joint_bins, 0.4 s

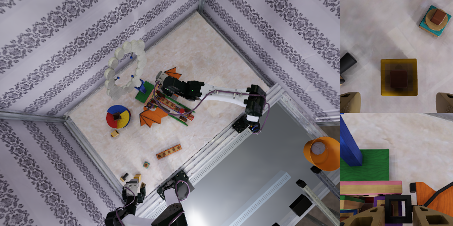R joints 33 117 94 -23 13 10, 480 -29 138, 68 18 -71, 30 -95 5, 23. L joints 68 83 48 -62 28 108, 150 453 69, 38 -29 -88, -63 -77 -2, 65. Camera 259 98 950, 9 -6 -99, -65 -76 -1

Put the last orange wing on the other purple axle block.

128 128 128 128 128 128 0 128 134 125 134 128 127 175
